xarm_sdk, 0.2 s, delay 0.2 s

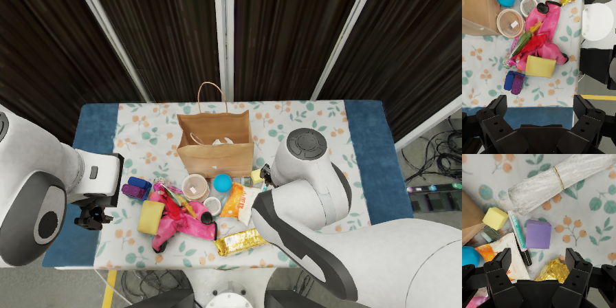R 394 -151 143, 0 0 -100, -61 -79 0, 70. L 331 252 316, 2 -1 -100, -100 -1 -2, 85. Camera 199 -32 896, 38 3 -92, 1 -100 -3
right.set_servo_cartesian([393.6, -150.6, 143.2, 179.8, 0.0, -37.6])
right.set_gripper_position(696)
left.set_servo_cartesian([331.5, 252.3, 315.7, -179.0, -0.5, -89.3])
left.set_gripper_position(849)

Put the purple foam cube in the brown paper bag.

right.set_servo_cartesian([393.8, -151.0, 117.7, 179.9, 0.1, -40.6])
right.set_gripper_position(698)
